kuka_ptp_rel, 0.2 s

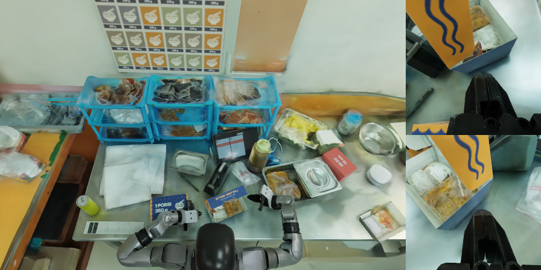R joints -23 -57 1 6 32 23 73, 283 -165 54, 27 82 -50, 93 -35 -8, 0. L joints -1 73 -3 -51 -32 27 -36, 193 61 60, 30 -76 -58, -93 -11 -34, 0. Camera -124 37 1131, 57 3 -82, 5 -100 1

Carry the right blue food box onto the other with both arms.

R: PTP_REL {A1 -0.42, A2 1.54, A3 1.19, A4 1.05, A5 -0.71, A6 -1.28, A7 0.23}
L: PTP_REL {A1 -7.87, A2 -1.92, A3 -6.60, A4 0.29, A5 -2.66, A6 6.69, A7 1.69}
